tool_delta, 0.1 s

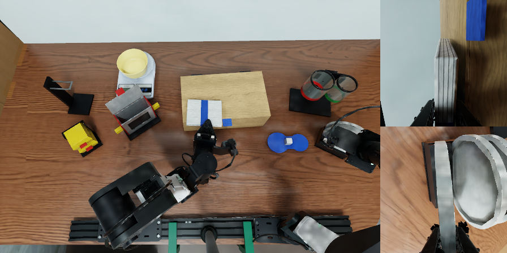R 471 665 171, 19 92 34, 46 -39 80, 8. L 40 677 261, 17 14 98, -3 99 -14, 14. Camera 799, -3 94 35, 100 3 0

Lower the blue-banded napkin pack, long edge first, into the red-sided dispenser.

R499494497501500501492 L500500500500500500490
